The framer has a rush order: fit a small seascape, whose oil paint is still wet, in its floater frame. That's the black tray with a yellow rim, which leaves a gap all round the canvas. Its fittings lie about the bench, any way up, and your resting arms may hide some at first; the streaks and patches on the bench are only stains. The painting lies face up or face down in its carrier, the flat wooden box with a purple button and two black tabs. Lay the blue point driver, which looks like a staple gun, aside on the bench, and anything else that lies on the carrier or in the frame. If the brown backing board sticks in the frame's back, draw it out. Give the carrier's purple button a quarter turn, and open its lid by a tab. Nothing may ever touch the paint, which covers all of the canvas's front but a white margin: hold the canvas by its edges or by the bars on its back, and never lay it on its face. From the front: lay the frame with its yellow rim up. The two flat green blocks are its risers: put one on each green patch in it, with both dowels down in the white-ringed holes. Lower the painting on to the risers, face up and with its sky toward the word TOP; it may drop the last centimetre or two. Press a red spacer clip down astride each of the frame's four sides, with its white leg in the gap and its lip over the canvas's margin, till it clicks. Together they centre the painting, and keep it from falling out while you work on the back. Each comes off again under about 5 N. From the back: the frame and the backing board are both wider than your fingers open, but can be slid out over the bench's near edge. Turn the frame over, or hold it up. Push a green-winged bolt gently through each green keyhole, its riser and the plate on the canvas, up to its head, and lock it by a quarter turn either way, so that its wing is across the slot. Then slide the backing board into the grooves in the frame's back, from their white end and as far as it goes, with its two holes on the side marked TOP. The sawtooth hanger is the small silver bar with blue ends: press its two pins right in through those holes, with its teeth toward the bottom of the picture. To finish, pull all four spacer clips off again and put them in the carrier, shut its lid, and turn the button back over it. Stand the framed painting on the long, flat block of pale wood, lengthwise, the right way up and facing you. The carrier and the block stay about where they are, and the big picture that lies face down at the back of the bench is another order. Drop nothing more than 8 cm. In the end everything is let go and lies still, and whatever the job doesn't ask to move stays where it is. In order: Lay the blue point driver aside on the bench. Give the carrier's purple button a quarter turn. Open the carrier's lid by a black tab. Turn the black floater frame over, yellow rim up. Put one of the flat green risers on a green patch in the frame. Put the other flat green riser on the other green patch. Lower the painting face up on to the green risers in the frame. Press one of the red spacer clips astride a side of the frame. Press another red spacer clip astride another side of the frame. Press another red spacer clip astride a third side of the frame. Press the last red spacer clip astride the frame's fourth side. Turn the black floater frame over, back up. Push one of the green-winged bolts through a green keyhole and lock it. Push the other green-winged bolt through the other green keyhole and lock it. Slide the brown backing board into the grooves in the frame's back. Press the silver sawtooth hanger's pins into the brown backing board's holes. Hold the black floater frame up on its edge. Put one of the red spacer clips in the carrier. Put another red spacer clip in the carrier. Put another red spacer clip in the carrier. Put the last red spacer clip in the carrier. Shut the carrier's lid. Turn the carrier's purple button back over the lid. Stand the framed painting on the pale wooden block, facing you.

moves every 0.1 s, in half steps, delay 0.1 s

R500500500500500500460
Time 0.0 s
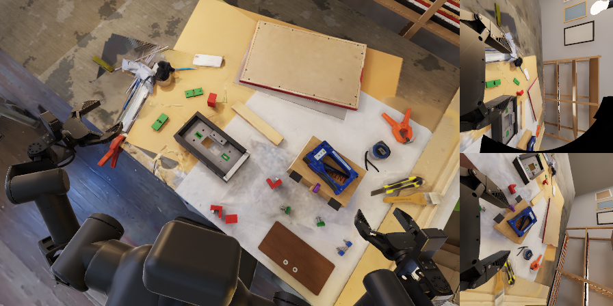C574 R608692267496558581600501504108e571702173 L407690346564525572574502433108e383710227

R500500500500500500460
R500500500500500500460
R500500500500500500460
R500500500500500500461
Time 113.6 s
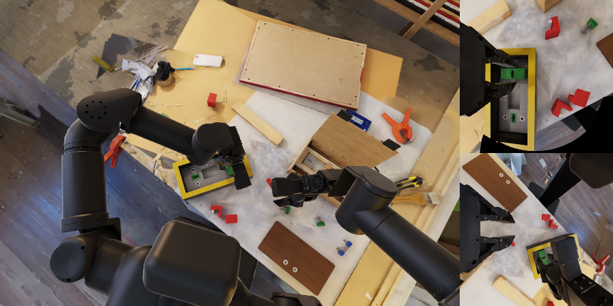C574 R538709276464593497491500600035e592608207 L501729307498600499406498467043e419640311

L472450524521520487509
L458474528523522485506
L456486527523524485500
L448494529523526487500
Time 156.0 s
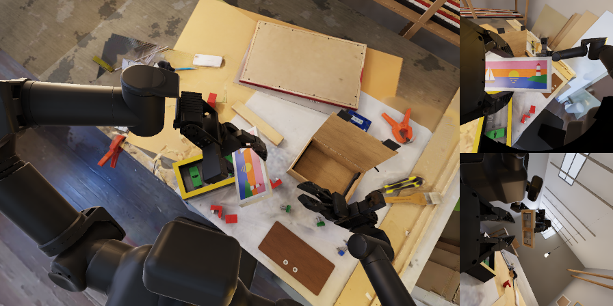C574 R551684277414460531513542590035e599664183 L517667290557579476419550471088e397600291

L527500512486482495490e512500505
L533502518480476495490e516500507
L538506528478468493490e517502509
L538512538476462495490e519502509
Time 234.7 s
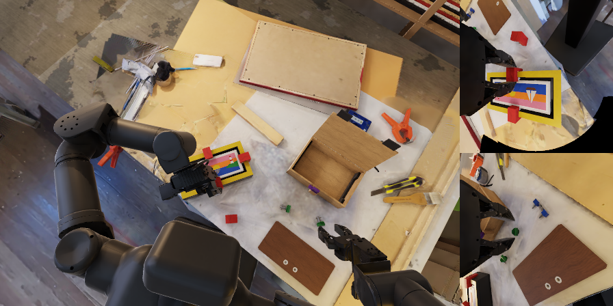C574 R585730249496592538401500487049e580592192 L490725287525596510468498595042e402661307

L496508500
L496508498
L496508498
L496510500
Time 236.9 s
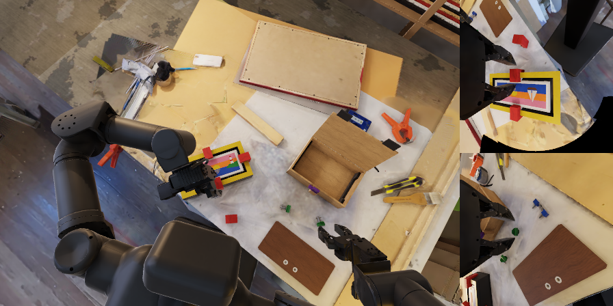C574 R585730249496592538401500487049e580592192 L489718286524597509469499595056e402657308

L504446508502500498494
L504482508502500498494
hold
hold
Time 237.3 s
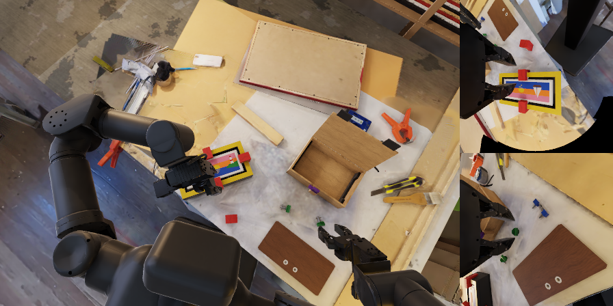C574 R585730249496592538401500487049e580592192 L489712287525596510469499595051e403652309

hold
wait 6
L504504492500500502500e512502503
L516518471496506508500e540510508
L528536440493514514500e575520513
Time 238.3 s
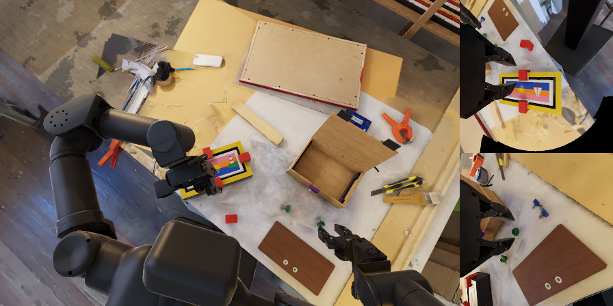C574 R585730249496592538401500487049e580592192 L490712286524597509469499595051e405653309

L533550418491520519500e602528510
L532556404491524523500e618532503
L526554401495524524500e621532493
L518546407497522522500e611530485
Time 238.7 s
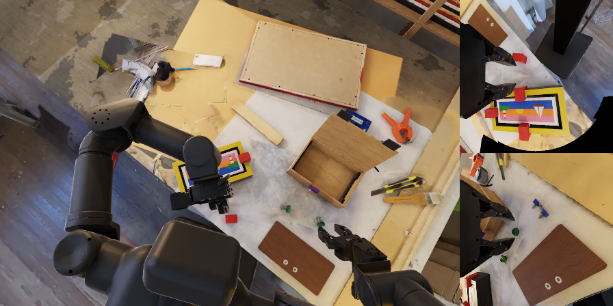C574 R585730249496592538401500487049e580592192 L497723267509600501485500599051e427658310

L511536424499518518500e589524481
L505524452501512512500e557516485
L501510478500506504500e524508493
L500504494
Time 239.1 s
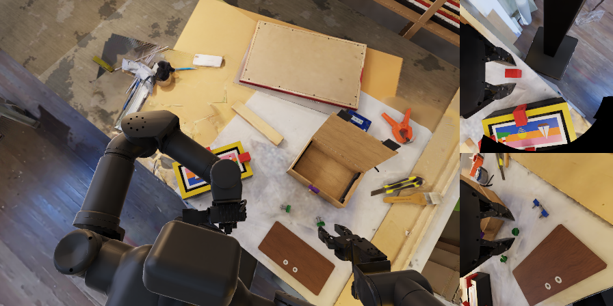C574 R585730249496592538401500487049e580592192 L499727257500600501494500600051e440662308

hold
hold
hold
L502520498
L504534496
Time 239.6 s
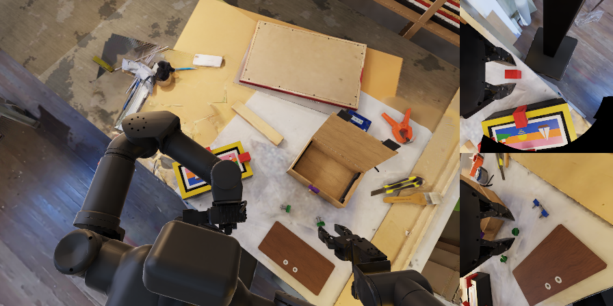C574 R585730249496592538401500487049e580592192 L499728257501600500494500600051e441662308

L502526494e510490499
L500522494e510482501
L502522504
L500522500
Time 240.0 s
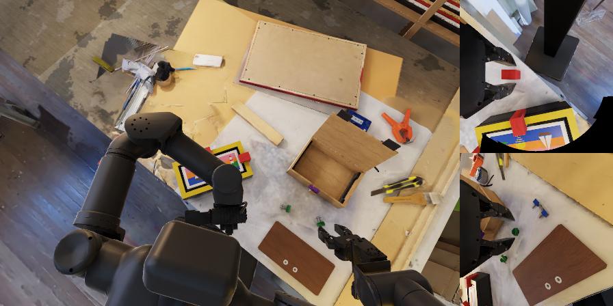C574 R585730249496592538401500487049e580592192 L500734256501600500494500600051e441662307

L500518496
L498514496
L498512496
L500512498
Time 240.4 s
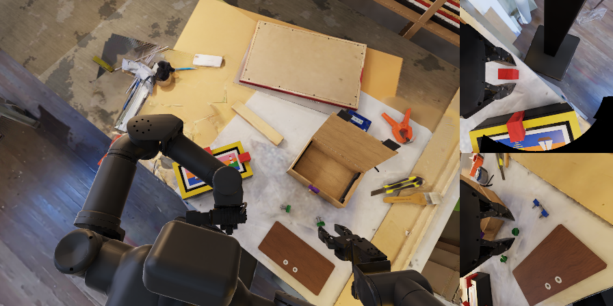C574 R585730249496592538401500487049e580592192 L500737256501600500494500600051e441664307

L500512498
L500512496
L500508496
L500504496500502502460
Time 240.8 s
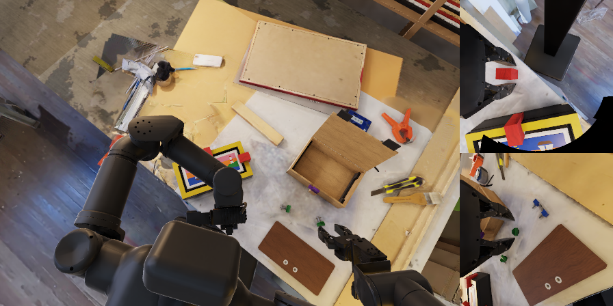C574 R585730249496592538401500487049e580592192 L500739256501600500494500600051e441665306

L500502498500502502460
L500500498500502500460
L500500498500500500471
L500500498500500500471
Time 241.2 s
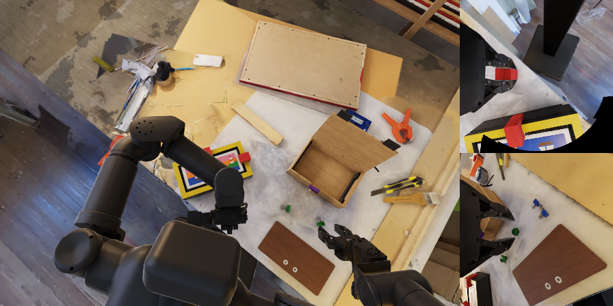C574 R585730249496592538401500487049e580592192 L500740256500600500495500600030e442665306

L500500498500500500471
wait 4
L498474500
L498446500
L504422504
L504410506
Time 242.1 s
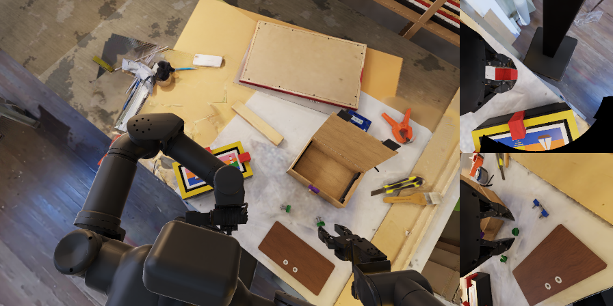C574 R585730249496592538401500487049e580592192 L499730255499600499495501600030e442658307

L506404506e504410508
L506402506e502402506
L506402508
L504404506
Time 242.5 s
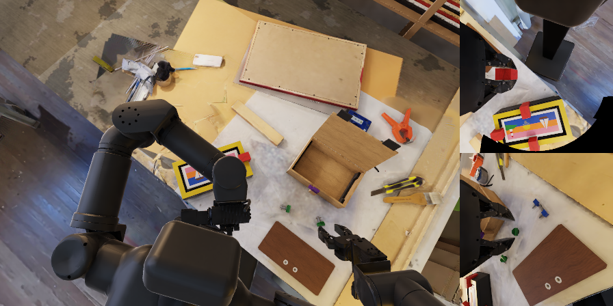C574 R585730249496592538401500487049e580592192 L499710255499600499494501600030e443643309

L504404506
Re500500498 L506442506e496450494
Re500500498 L506482506e498490498
Re500500498 Le502522502
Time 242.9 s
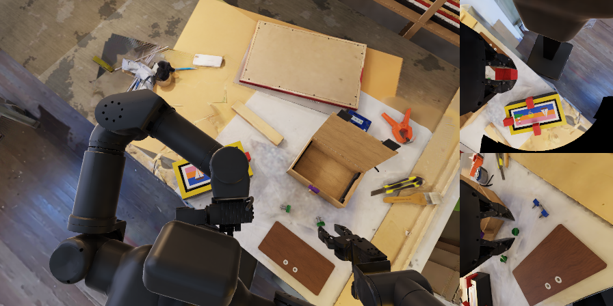C574 R585730249495592538401500487049e580592192 L500698256500600500495500600030e442633308

L500460500
L500460498
L506482504
hold
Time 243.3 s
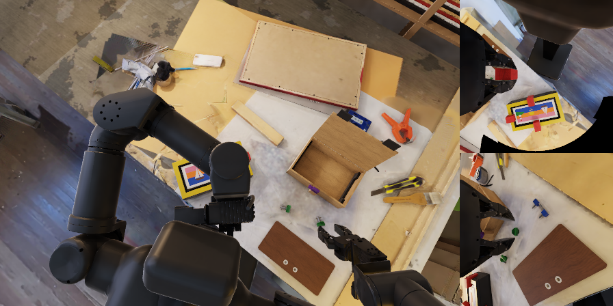C574 R585730249495592538401500487049e581592191 L500694256500600500495500600030e442632308

hold
L501504516502496500490e492496502
L499522556502484500490e466490506
L487542609504468500490e429482510
L466556658506454500490e399476510
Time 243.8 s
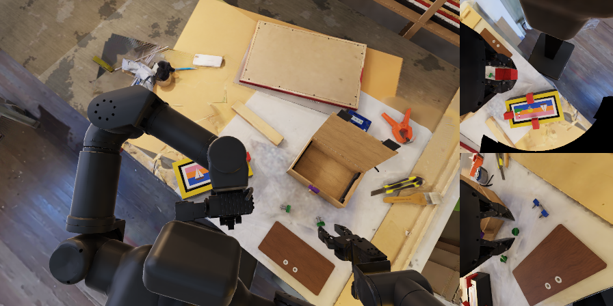C574 R585730249495592538401500487049e581592191 L499698267500600501483499599030e433630308

L434564692506444500490e378474503
L393566712506440502490e362478492
L353564706504438502490e357484477
L323562680500440500490e358494465
